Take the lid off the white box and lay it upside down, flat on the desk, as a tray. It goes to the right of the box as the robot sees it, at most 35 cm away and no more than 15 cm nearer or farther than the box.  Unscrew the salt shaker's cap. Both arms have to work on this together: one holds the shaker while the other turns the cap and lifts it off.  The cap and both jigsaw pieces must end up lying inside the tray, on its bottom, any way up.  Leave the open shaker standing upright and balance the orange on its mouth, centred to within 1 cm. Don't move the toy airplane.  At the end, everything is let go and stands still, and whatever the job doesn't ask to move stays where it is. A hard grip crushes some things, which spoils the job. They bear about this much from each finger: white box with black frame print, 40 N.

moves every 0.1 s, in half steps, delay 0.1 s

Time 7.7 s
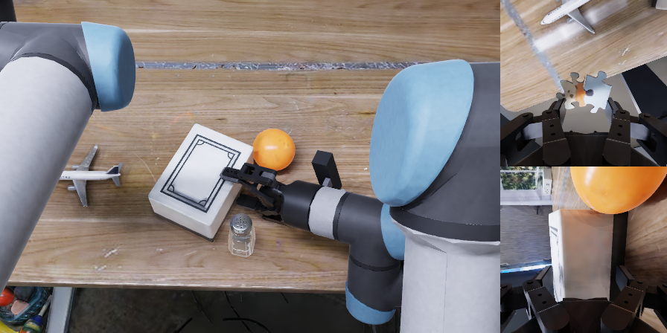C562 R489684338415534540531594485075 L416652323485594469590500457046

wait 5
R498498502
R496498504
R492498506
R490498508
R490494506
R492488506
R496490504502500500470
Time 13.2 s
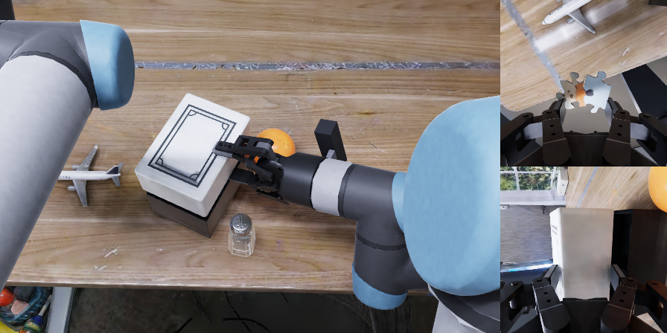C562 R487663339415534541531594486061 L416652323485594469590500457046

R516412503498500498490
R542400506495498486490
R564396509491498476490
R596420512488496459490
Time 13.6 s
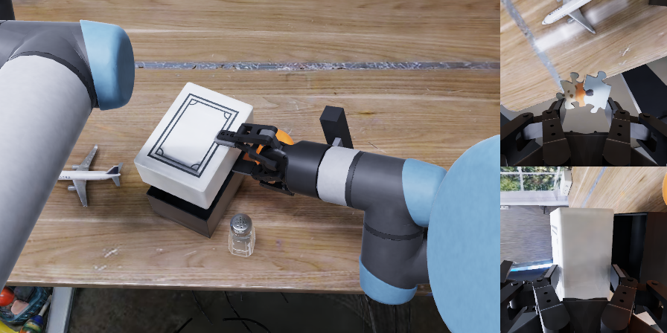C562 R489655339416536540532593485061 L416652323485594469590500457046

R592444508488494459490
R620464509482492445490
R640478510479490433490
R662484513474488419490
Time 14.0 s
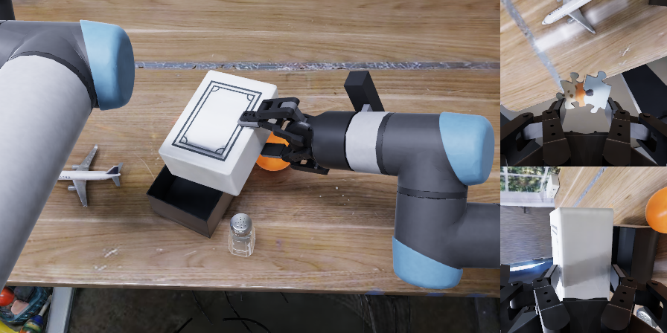C562 R500647341422552536548585481061 L416652323485594469590500457046

R666494511470486411490
R664502509468484402490
R648512507466484400490
R630522506466484398490
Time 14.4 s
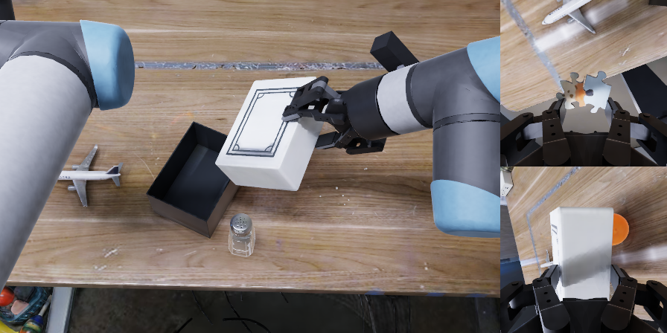C562 R519647343444579525575561475060 L416652323485594469590500457046

R606536505466484398490
R588546506466484398490
R574556507468484399490
R564560507469484397490
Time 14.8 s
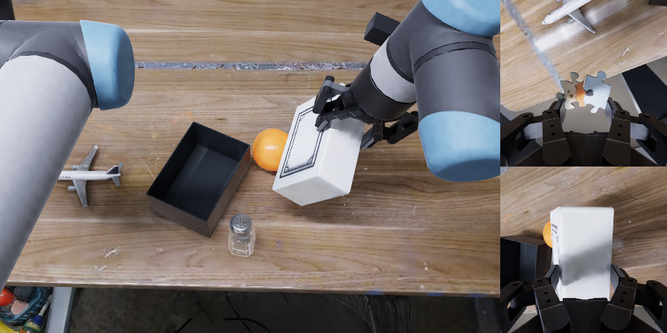C562 R533651343481598510594521474060 L416652323485594469590500457046

R552570508472484409490
R544578508476486419490
R530582507483490443490
R518586507490494464490
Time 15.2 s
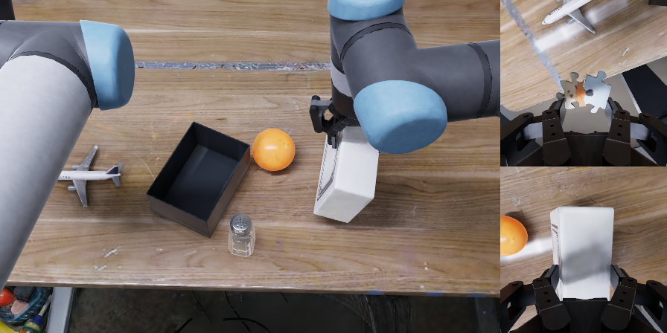C562 R540660343520598497596480480060 L416652323485594469590500457046

R508570506495496480490
R504556506496498490490
R502538504
R500526502
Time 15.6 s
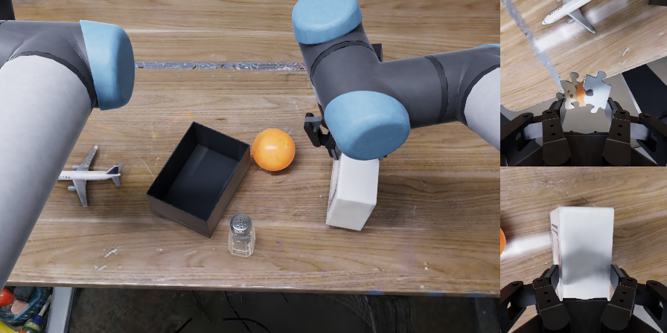C562 R541668344531595495594469483060 L416652323485594469590500457046

R500516500498500498516
R500512500500500498516
R500508500500500498516
R500508500500500498516
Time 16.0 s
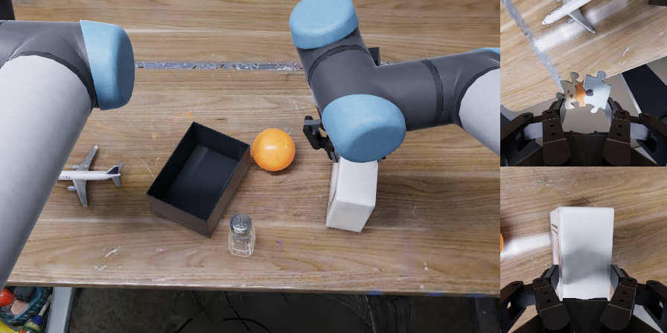C562 R541669344531595495593468483062 L416652323485594469590500457046

R500508500500500498513
R500506500
R500506500
R500506500
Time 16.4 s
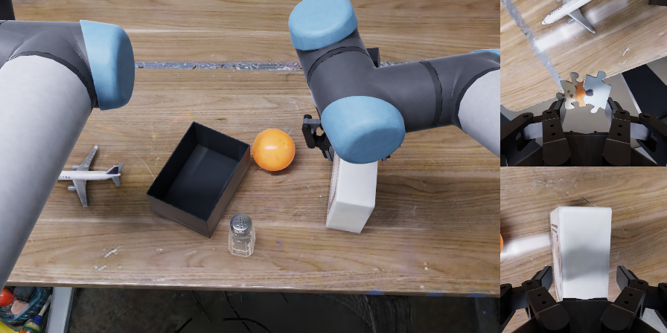C562 R541670344532595495593468483076 L416652323485594469590500457046

R500506500
R500506500
R500506500
R500506500
R500504500
hold
R500488500
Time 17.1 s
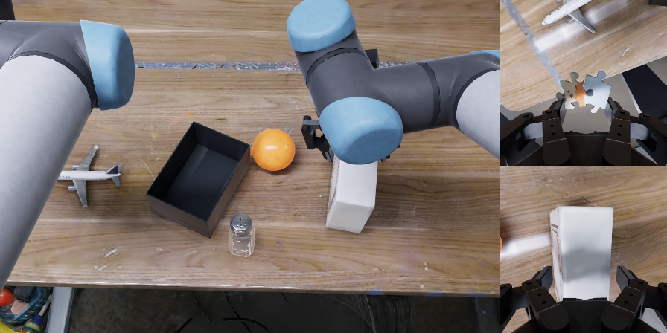C562 R541670344532595495593467483076 L416652323485594469590500457046

R500474500
R502448496498504504500
R504422496500508506500
R515424483497530520474
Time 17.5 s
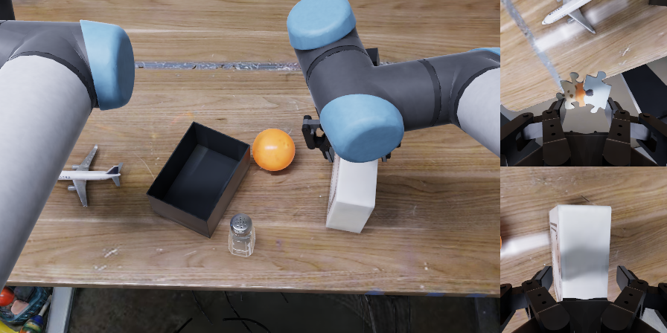C562 R541669344532594494593467483076 L416652323485594469590500457046

R527432469495550532474
R540454454490572544474
R551472444488590554490
R557484436485600561486
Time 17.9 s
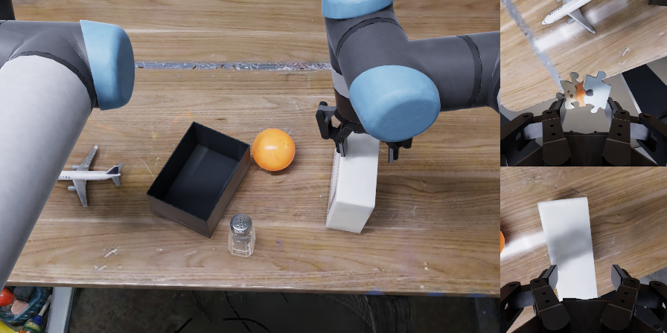C562 R544662340520597487592477468057 L416652323485594469590500457046

R559492433485606565500
R555500432485610565500
R549508434485612567500
R539520440485612567500
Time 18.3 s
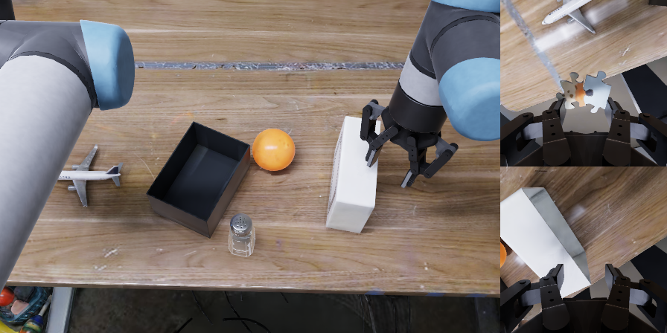C562 R551661332487597478574495433050 L416652323485594469590500457046

R529530443485612567500
R514544451485612567484
R502554456485612567484
R490560464485604561484
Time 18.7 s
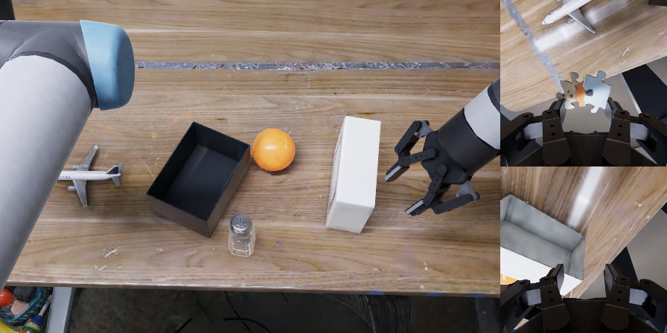C562 R555666324452587486535505407050 L416652323485594469590500457046

R483562469487594557490
R483552479490574546495
R485542485492558534500
R490526494495538522500
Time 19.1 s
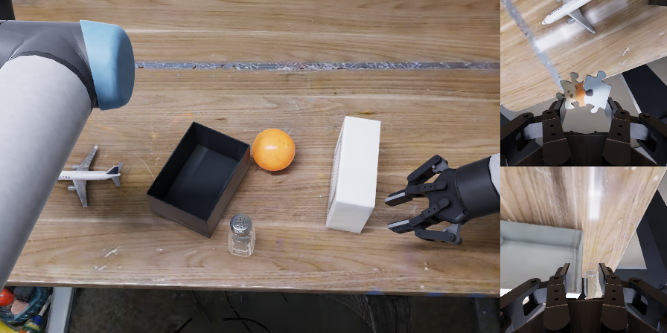C562 R553674320431572505496502400034 L416652323485594469590500457046

R494514498497522512500
R498506500500512506500
R500502500500506504500
hold
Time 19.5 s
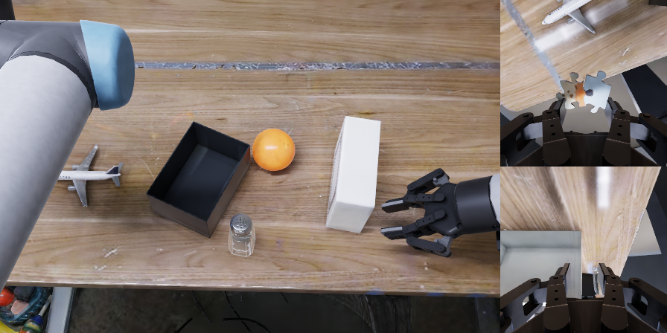C562 R552676319427568512484500401034 L416652323485594469590500457046

hold
hold
R502498502
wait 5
R494506502
R486512503
R470530509
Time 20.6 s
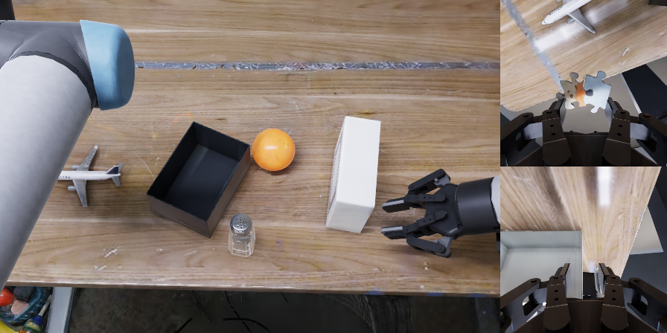C562 R552676320427567513482500402034 L416652323485594469590500457046

R451544512
R443554514
R437558513
R445548512
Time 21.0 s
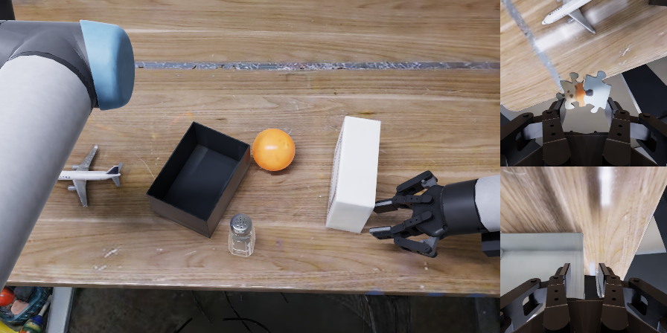C562 R548681321427567513482500402034 L416652323485594469590500457046

R456540508
R470526505500498500466
R480516501500498500466
R488508499500498500466
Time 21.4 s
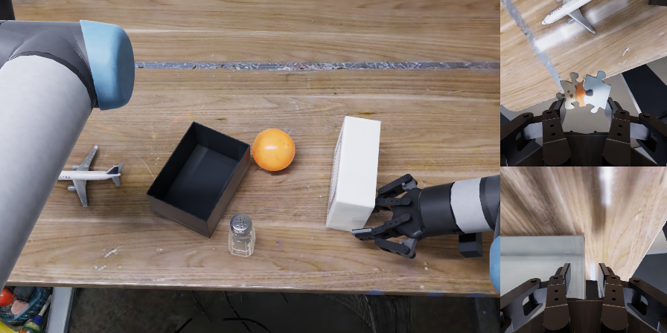C562 R542686322427567513482500402034 L416652323485594469590500457046

R492504500
R496502500500500500478
R496502500500500500493
hold
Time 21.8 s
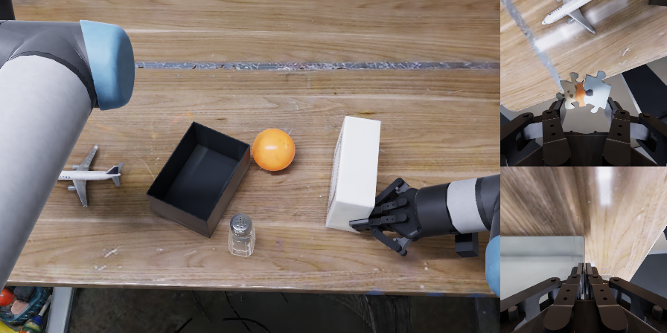C562 R542686322427567513483500402003 L416652323485594469590500457046

hold
R496502498
R496502498
R498502498
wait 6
R500484496497500486497
R502468496495500474497
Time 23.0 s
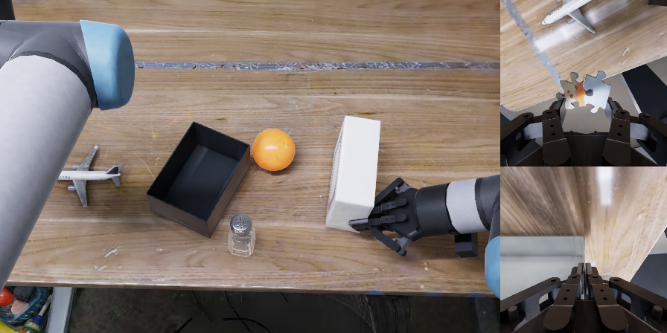C562 R541686322427567513482500402003 L416652323485594469590500457046

R508458494490500450497
R512450497487500427497
R516452499486500411497
R520454501484500401497
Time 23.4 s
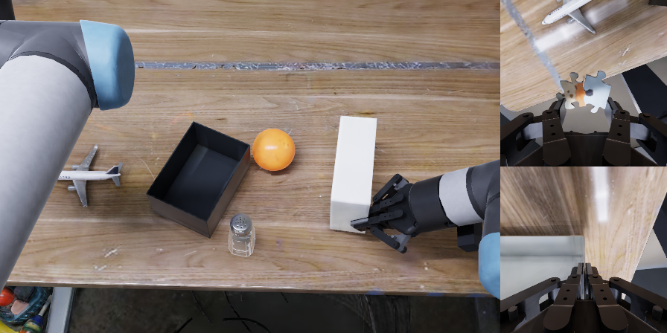C562 R542683321439579509483498402003 L416652323485594469590500457046

R520460503487500395497
R518466503487500393497
R516474505487500391497
R514482505487500391497
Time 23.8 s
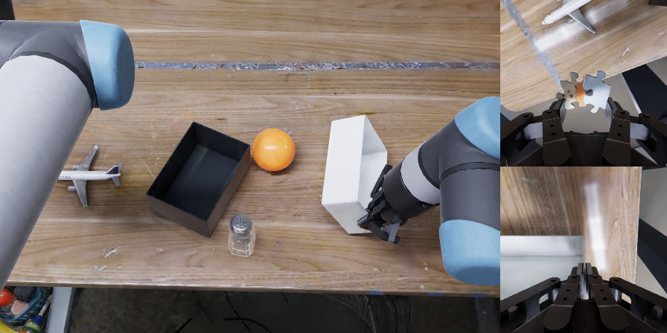C562 R544680320477597502483498402003 L416652323485594469590500457046

R510494504487498391497
R508504504485498391497
R504516506485498393497
R502526506485498393497
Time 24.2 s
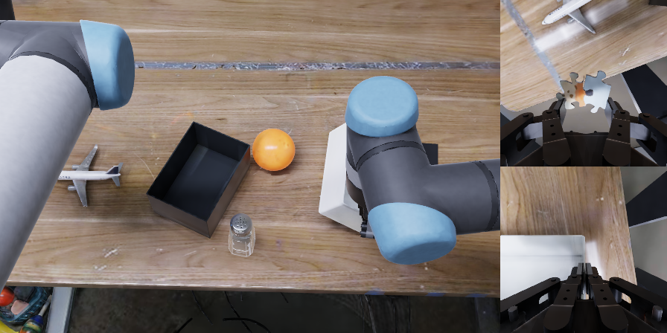C562 R546680320522597494482498402003 L416652323485594469590500457046

R500532506488498409497
R498536508491496426497
R498530508494496450497
R498526506497498468497
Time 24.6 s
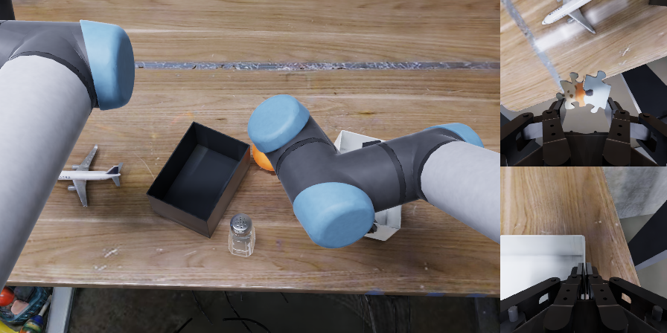C562 R546684320557581488481499402003 L416652323485594469590500457046

R498516506499498482497 L518502503500492500500
R498510506500498490497 L536502506500484500500
R498504504500498496519 L581506514500464500500
R498502504500500498519 L623508521500446500500
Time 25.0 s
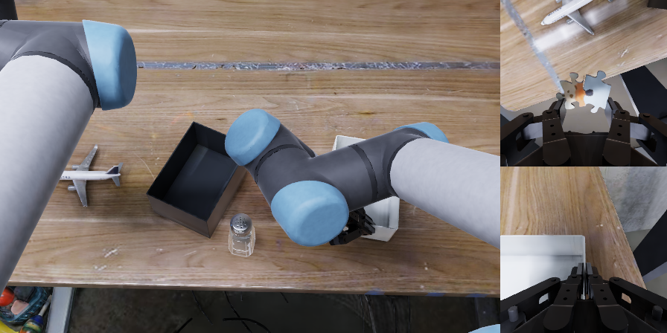C562 R546686320565575488482499402003 L418652323486594469591500459046

R500500500500500500519 L500500500500500500500
R500500500500500500519 L500500500500500500500
R500500500500500500510 L472498495500512500500
L476498495500510500500
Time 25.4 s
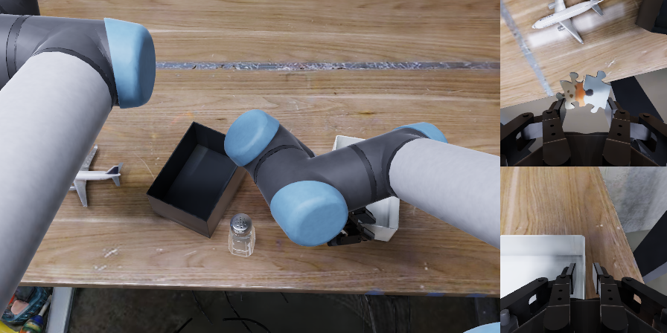C562 R546686320565575488482499402022 L424653324489594468595500468046

L486500495
L492500498
L494502498
L494502498
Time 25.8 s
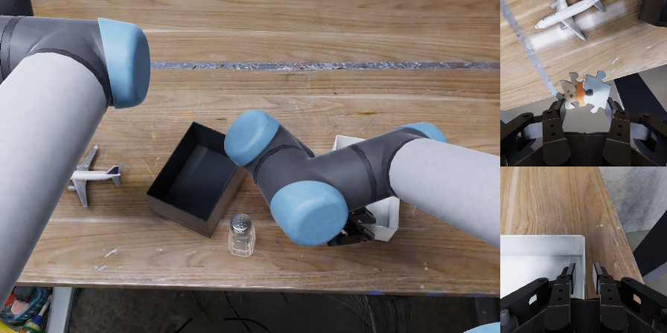C562 R546686320565575488482499402022 L422652324488594469594500465046

L496502498
R500486500 L506502498500494500500
R500474500 L516502501500490500500
R502440500500500502500 L548504506500476500500
R504408500502498504500 L578506511500464500500
R528390495503496520534 L619508519498446500500
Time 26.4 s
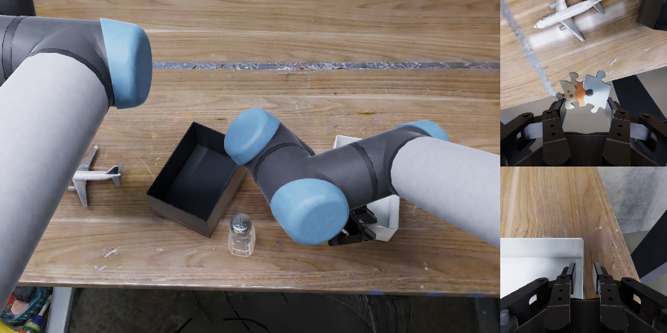C562 R547684319566574487482499402022 L425652324490594468595500469046

R550382490504492534534 L653510525498432500500
R583390482508488556534 L681512530498420500500
R609400473509484572534 L699512533498412500500
R626410468510480585522 L709512535498408500500
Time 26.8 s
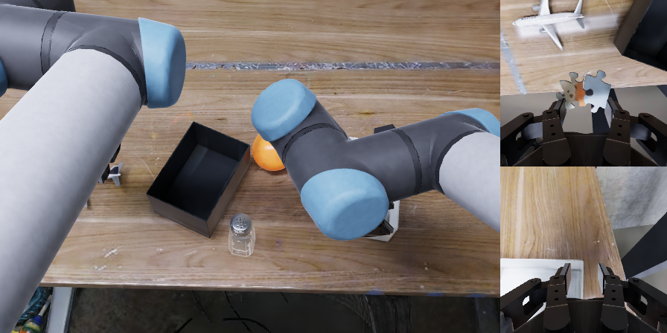C562 R552671318556582489485497401041 L441653327498594467600500494046

R634416466512478589507 L715512536498406500500
R626426468512478583500 L717514536498404500500
R613434471515480577500 L719514538498404500500
R589448478511484559500 L719514536498404500500
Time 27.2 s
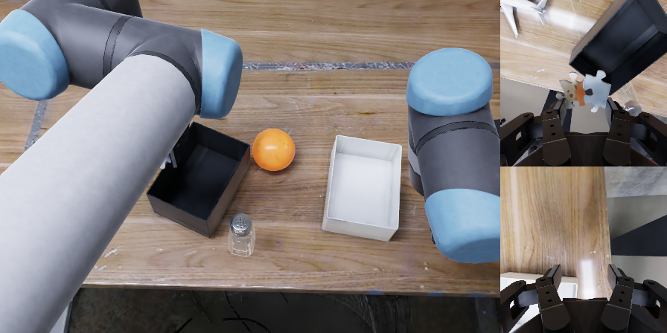C562 R567661314523597494493496400056 L466655332511594469594500533046

R567460483510488544500 L717516536498404500500
R542474490507494528500 L717516536498404500500
R524484493505496516500 L717516534498404500500
R512492497504498508500 L713518533498406498500
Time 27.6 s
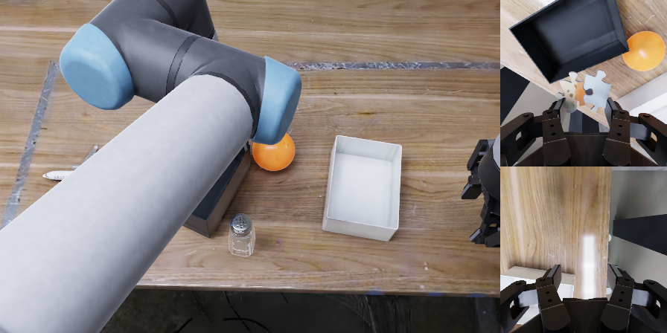C562 R576656312503600499499499400056 L492656337522594476574500567046

R506494496 L709522531498410498500
R502496498 L699532525498418498500
L689540520498426498500
L674554514498440500500
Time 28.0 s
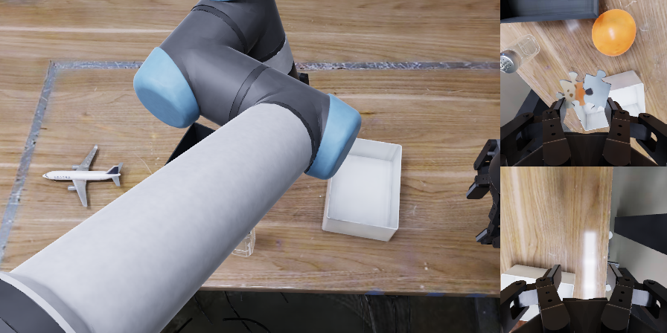C562 R577655312500600500500500400056 L518658341530594486544499590046

L660566507498450500500
L636574500498464500500
L616576497498474500500
L586566494498484500500
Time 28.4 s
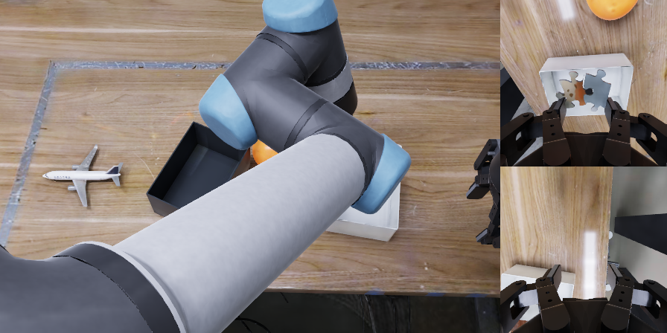C562 R577655312500600500500500400056 L537665342533594492523500597046

L562556493498492500500
L538540496
L522526497
L512518499
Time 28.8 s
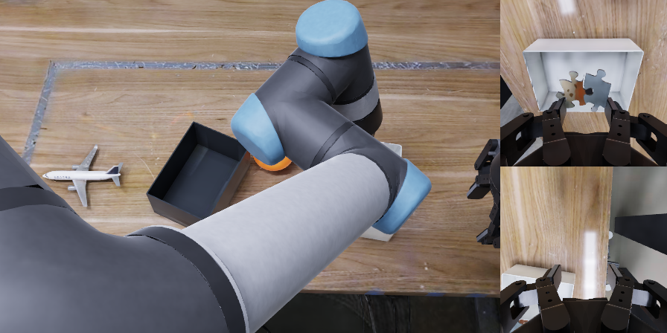C562 R577655312500600501500501400056 L546671341534594493518500598046

L506510500
L502508500
L502506500
L500504500
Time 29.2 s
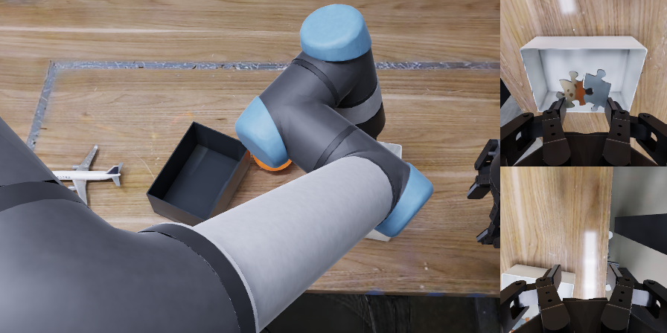C562 R577655312500600501500501400056 L547672341534594493518500598046

L500504500
L500504500
L500504500
L500504500
L500504502
L500504502
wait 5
L500510500
L500522500
L502554500
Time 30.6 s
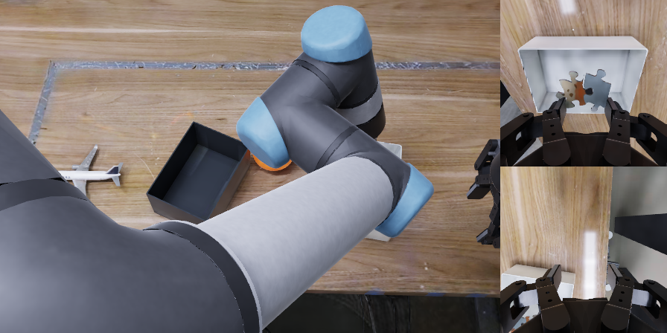C562 R577655312500600500500500400056 L547673341534594493518501598046

L502584498
L502600498
L502610496
L500600496
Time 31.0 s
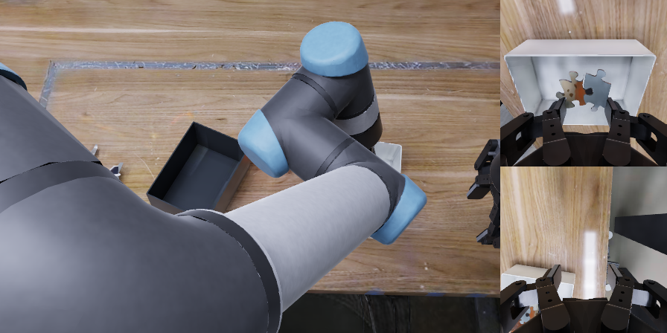C562 R577655312500600500500500400056 L548681342534594494518500598046

L498586496
L498566496
L498548494
L498532494
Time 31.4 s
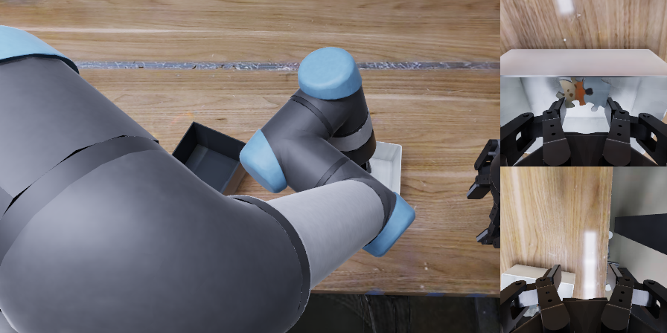C562 R577655312500600500500500400056 L548691342534594494518500598046

L498520494
L496512496500498502512
L496508496500498502512
L496506496500500502512
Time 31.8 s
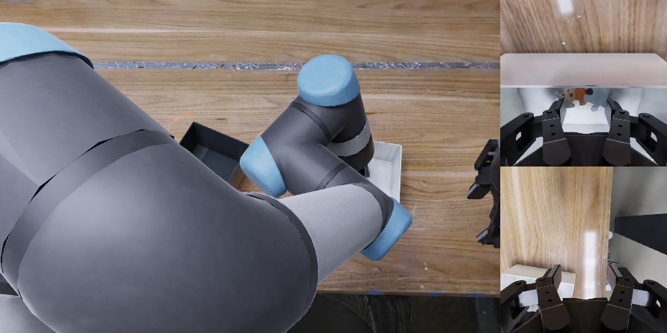C562 R577655312500600500500500400056 L548694342534594494518500598046

L498504496500500502512
L498502496500500500507
hold
hold
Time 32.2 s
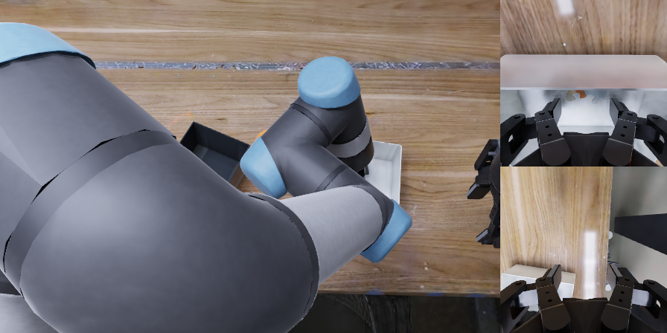C562 R577655312500600500500500400056 L548694342534594494518500598057

hold
hold
hold
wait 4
L502484502
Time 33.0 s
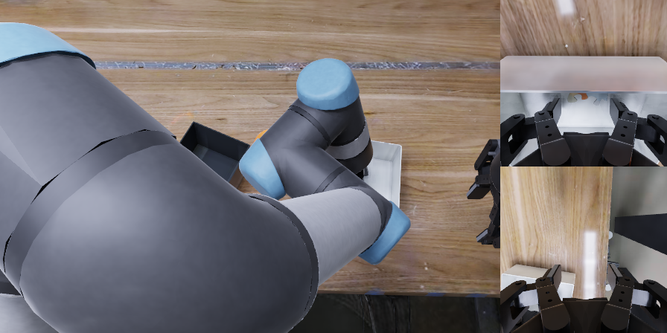C562 R577655312500600500500500400056 L547695341534594494517500598058

L502470502
L502434502
L502400502
L496374500502494498500
L490358496504488496500
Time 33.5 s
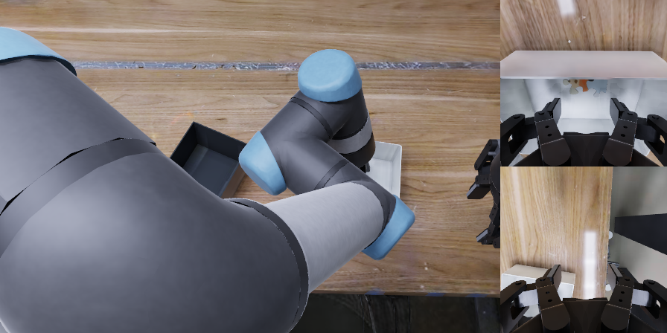C562 R577655312500600500500500400056 L547689341533594493517501598058

L475364485510470492500
L459374478515456489500
L441396467521436485500
L428416459525422481500
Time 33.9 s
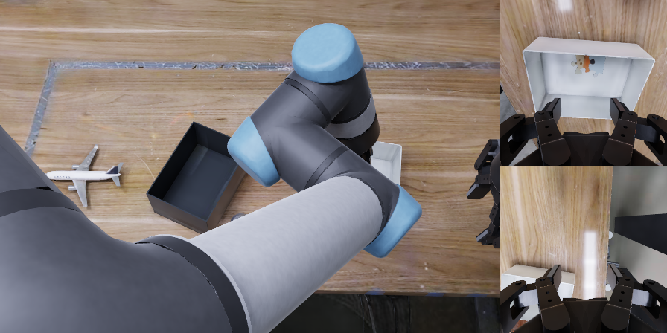C562 R577655312500600500500500400056 L545673339536593500507497600058

L418434454529410479500
L412446452531404477500
R484500507 L410458452531400475508
R467500515 L410466452533398475508
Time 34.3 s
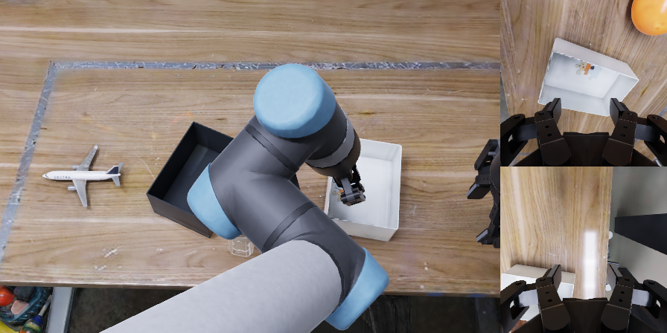C562 R577655312500600500500500400056 L536664334538589524472487595058

R422498537500496500500 L412474452533398473508
R383496557 L414482454533398473508
R343496575500492500500 L414486456533398473500
R316494588500492500500 L416490456533398473500
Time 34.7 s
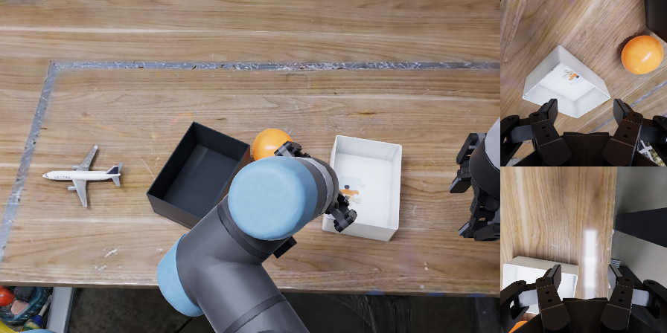C562 R570655315500600500501500400056 L525662328530581550434480572066

R300494595500490500500 L416492456535398474500
R291494597500490500500 L416494456535400476500
R304494591500490500500 L416494456535400476500
R320496582500492500500 L416494456537400476500
